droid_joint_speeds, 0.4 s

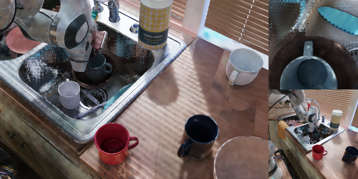R joints 24 27 -5 -121 2 153 124, 567 194 -70, 9 4 -100, -88 -47 -9, 45. Camera 75 -394 716, 50 38 -78, 61 -79 0

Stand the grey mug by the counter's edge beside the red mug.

[-0.02, 0.06, 0.01, 0.01, 0.00, 0.05, 0.00, 0.42]
